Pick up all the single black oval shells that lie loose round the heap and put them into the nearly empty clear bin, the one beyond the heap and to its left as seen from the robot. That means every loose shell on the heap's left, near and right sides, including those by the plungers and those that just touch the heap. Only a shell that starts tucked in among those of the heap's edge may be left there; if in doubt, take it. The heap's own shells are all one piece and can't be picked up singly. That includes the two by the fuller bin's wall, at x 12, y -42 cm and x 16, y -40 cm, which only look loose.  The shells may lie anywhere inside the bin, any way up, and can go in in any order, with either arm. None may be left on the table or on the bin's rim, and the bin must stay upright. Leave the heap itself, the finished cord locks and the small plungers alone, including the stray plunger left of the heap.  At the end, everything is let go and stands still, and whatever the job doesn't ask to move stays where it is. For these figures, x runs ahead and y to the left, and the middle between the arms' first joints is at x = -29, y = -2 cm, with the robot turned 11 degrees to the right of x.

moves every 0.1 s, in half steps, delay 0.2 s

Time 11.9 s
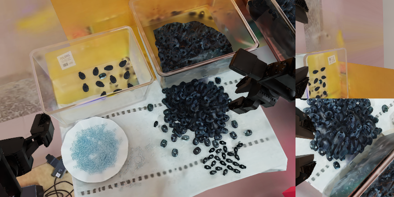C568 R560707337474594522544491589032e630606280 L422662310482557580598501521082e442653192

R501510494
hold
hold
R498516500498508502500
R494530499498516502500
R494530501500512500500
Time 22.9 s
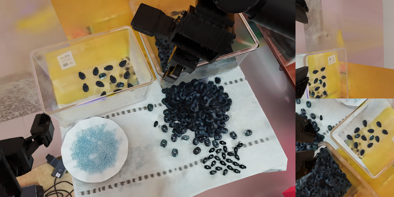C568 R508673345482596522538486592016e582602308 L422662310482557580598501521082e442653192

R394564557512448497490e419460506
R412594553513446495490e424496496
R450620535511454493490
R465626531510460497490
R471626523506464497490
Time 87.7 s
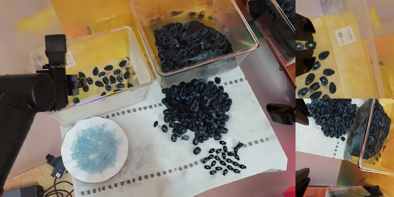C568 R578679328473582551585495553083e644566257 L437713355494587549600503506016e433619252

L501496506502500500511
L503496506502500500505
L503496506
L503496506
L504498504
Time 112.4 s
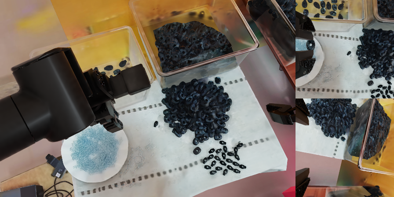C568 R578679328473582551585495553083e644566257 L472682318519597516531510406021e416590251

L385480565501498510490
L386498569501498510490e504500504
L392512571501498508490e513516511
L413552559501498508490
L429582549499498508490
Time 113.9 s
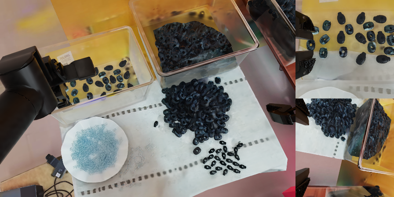C568 R578679328473582551585495553083e644566257 L433716343503599517531515406024e434609258

hold
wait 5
L498482500
L496462498
L494424499502498498500
L492396499503496494500
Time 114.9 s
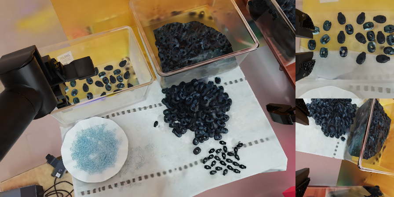C568 R578679328473582551585495553083e644566257 L433714343503599516531515406027e432607258

L498374502503494492500
L504368498503492490500
L536382482505492490500e449446467
L558398468505492490500e455460465
L593436453503494488500
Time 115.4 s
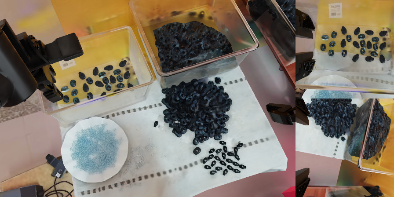C568 R578679328473582551585495553083e644566257 L433688340507598517537513408027e419592253

L604462446505492490500
L615492439503494490500
L615506439501494488500
L617518440501494488500
L620522444501494488500
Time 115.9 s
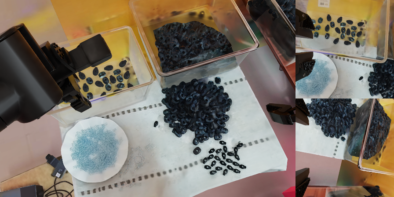C568 R578679328473582551585495553083e644566257 L456677327513597521546513412027e414591248

L622530444499494488500
L620534446501494488500
L620540448501494486500
L620546450499492486500
L618552452499492488500e565580493
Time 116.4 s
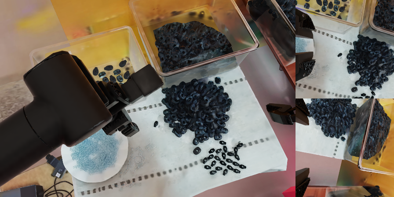C568 R578679328473582551585495553083e644566257 L485684314519595525553512416027e422610249

L617556454499492486500e561566490
L609560457499492488500
L611562455497492488500
L603564460499492488500
L590568467501492490500e537530488
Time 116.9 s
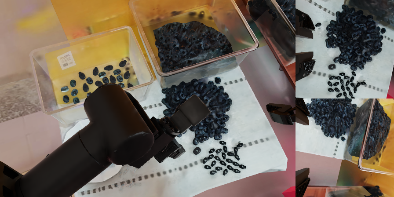C568 R578679328473582551585495553083e644566257 L513698304526592528560508420027e438630246

L553562477498496496500e514506499
L517550488498500498500
L500524504
L496510500
hold
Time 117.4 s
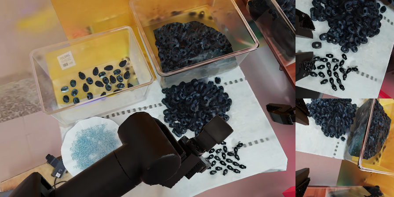C568 R578679328473582551585495553083e644566257 L528711299531590529564503423027e446637243

hold
L504514504500496500500
L509528509500494500500
L512528505
L510520503
L506512505
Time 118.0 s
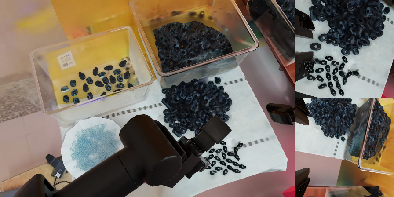C568 R578679328473582551585495553083e644566257 L529715300530590530566503425027e447638243

L506508503
L504504502500500500473
L502500500500500500473
L502498502500500500481
L502498502500500500485
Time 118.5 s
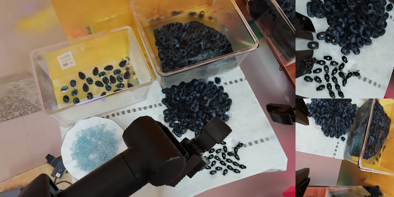C568 R578679328473582551585495553083e644566257 L530718301530591530566503425018e448638243

L500498500500500500485
L500498500500500500485
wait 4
L498480500
L498460498500498500490
L473434511498486498490
L450418521496474498490
L420420536494468497490
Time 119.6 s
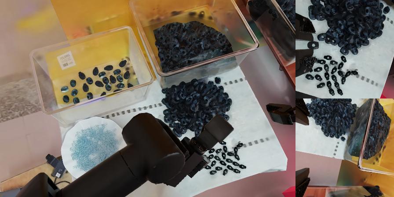C568 R578679328473582551585495553083e644566257 L528711300528591530569503427016e446637243

L411428541493468493490e445468508
L394438549492466495490e430454515
L384442556494468499490
L390444555494468497490
L390446555494466497490
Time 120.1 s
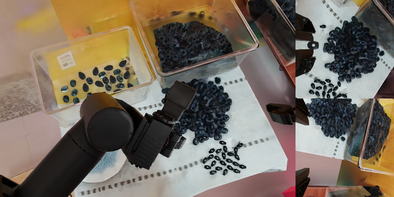C568 R578679328473582551585495553083e644566257 L507694309523592531585497447016e437633243

L388450553494466499490e445444510
L386452555494466499490e445438510
L380456554494468499490
L382462552494468499490
L380470556494466499490
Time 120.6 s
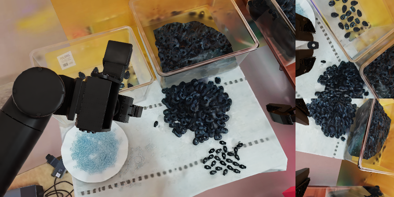C568 R578679328473582551585495553083e644566257 L479682322515594531596493474016e426621245

L382478556494468497490
L392516553492468497490
L400548552492466499490
L444590536492468499490
L475614524494468499490
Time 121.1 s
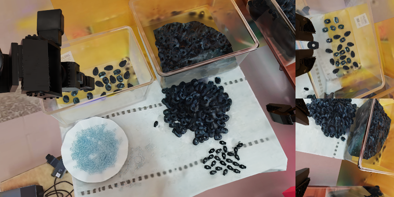C568 R578679328473582551585495553083e644566257 L450680335509595528599490504016e423612249

L503626508492474497490
L508624503492476497490
L508590503496486500490
L504562498
L500530500498500502514
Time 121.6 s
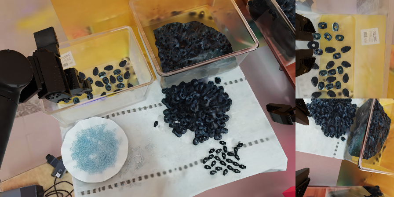C568 R578679328473582551585495553083e644566257 L446709341504597525595489529016e434616255

L498510500498500502512
L500498504500500500510
hold
hold
hold
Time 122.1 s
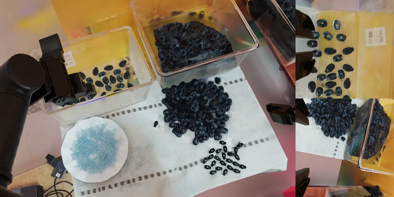C568 R578679328473582551585495553083e644566257 L446712341504597524595489530026e437616256

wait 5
L498480498
L496460496
L494420495504508500500
L493390491506516501500
L503372490508522499500
L512366485510524501500
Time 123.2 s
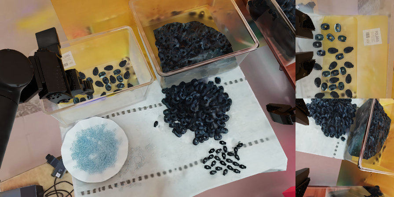C568 R578679328473582551585495553083e644566257 L445701339503597524596491525026e432616253

L555398473510524501500
L593432459510526501500
L622484448506528501500
L622512450506526501500
L626532449506526501500
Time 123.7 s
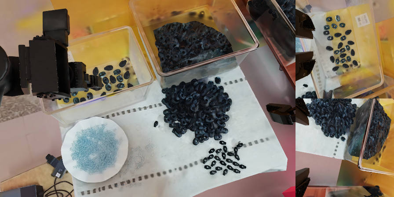C568 R578679328473582551585495553083e644566257 L458676332507595530600491502026e424616247

L624540448508526503500
L622548448506526503500
L622554450506526501500
L620558452506526501500
L618560450506526501500e542532498
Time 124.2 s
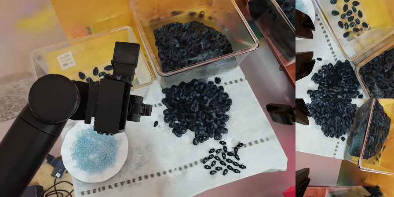C568 R578679328473582551585495553083e644566257 L489685320513593534598494479026e431627244

L618562450506526501500e544526501
L614564451506528503500
L607568455506526503500
L597572460506524503500
L557566474502516502500
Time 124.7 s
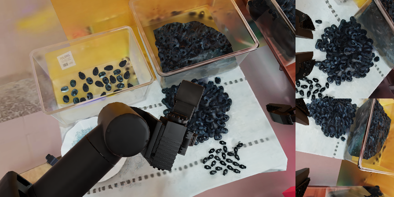C568 R578679328473582551585495553083e644566257 L518700310520591536590498456026e442635244

L523554488502510502500
L502530502
L502510498
hold
hold
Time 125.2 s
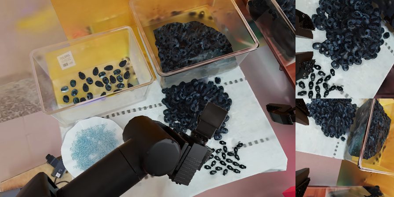C568 R578679328473582551585495553083e644566257 L528713306522591536584501446026e450638244

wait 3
L504512504498496498500
L509526511498492498500
L507528509500494500500
L506522505
L502514504
L502508502
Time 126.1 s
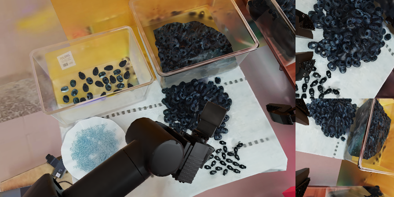C568 R578679328473582551585495553083e644566257 L530717307522590537586500449026e452639244

L502504502500500500474
L502500500500500500474e497494508
L500500500500500500482
L496500502500500502485
L496500504500500500485
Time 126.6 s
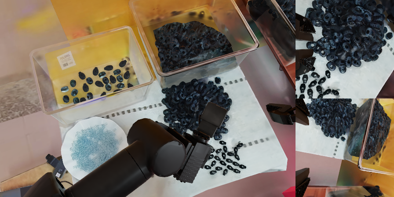C568 R578679328473582551585495553083e644566257 L531719308522590537586500449016e452638244

L498500502500500500485
hold
L496500502
L496500502
L496500502
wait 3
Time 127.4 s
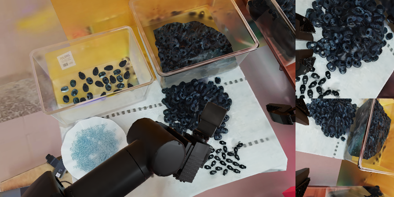C568 R578679328473582551585495553083e644566257 L530719308522590537586500449016e452638245

hold
L498480498
L496460496500498500490
L475426511498488498490
L452408521496480498490
L423406542498474498490
L411416547498474496490
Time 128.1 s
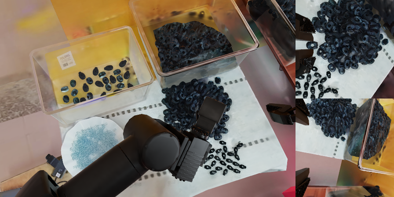C568 R578679328473582551585495553083e644566257 L526709308519591536589499454016e449637245

L398424554498474498490
L396428554496474498490
L394432555496474498490
L388436557498474498490e446448513
L385444559498474500490e448444513
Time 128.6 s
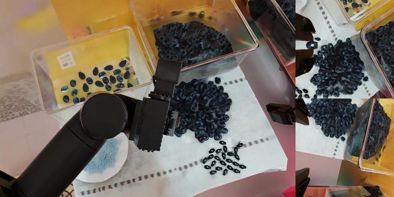C568 R578679328473582551585495553083e644566257 L502689319512592536597496476016e438630246

L381450560498472500490
L381462560496472500490
L377472562496474500490
L389510561498474498490
L399546560498474498490
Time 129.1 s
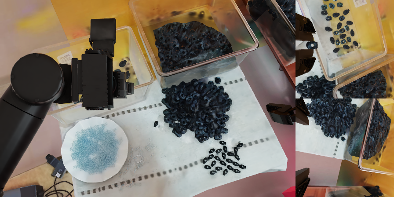C568 R578679328473582551585495553083e644566257 L472678333505594535600495499016e428619249

L435592544494474499490
L468614533494474499490
L496628520494478499490
L498626516496480500490
L505594511496490500490
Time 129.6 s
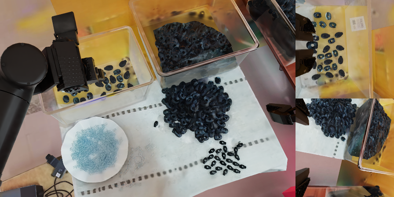C568 R578679328473582551585495553083e644566257 L454696346498594533597494523016e432616253

L502564504
L499526506500500502514
L500508502500500502512
L500500502502500500510
hold
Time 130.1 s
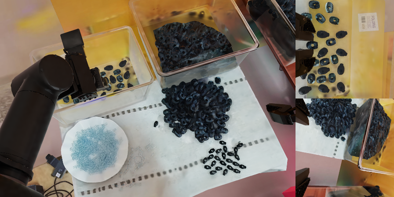C568 R578679328473582551585495553083e644566257 L454713348496595531595494529020e443618258

hold
hold
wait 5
L501484494
L503466488
L504432476
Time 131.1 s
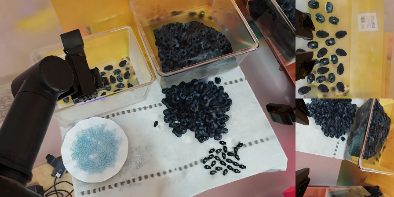C568 R578679328473582551585495553082e644566257 L454713348496595532595494529026e442619257

L507406469
L505388466508504503540
L506382464514508505540
L495388455517510508540
L481392450519512510529
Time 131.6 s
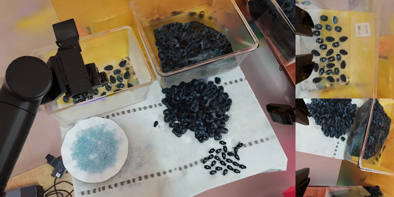C568 R578679328473582551585495553082e644566257 L455691341494594534596496528044e429621247

L448424436519512510518
L423452428519512510510
L418472415515508512500
L435470411515508512500
L457478431511506507500
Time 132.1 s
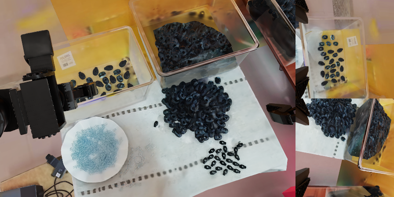C568 R578679328473582551585495553082e644566257 L443670325490586550598501518082e411621228

L471484453506504505500
L490494479
L497498494
hold
hold
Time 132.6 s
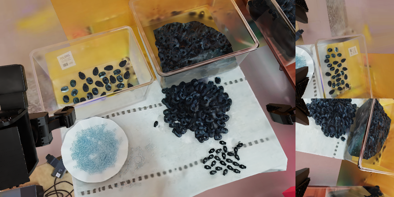C568 R578679328473582551585495553082e644566257 L434666313487582556599505515083e402617210

hold
hold
hold
hold
hold
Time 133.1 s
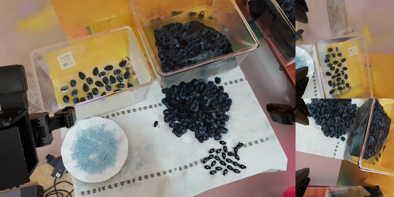C568 R578679328473582551585495553082e644566257 L434666313487582556599505515083e402617210

hold
hold
hold
hold
hold
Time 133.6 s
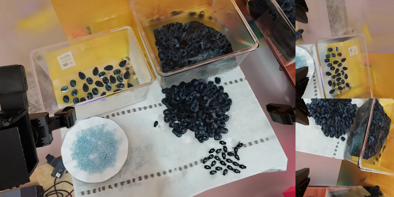C568 R578679328473582551585495553082e644566257 L435666313488582556599505515083e402617210

hold
hold
hold
hold
hold
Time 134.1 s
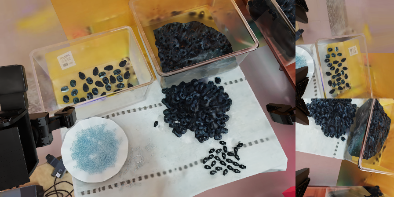C568 R578679328473582551585495553082e644566257 L435666313488582556599505515083e402617210

done
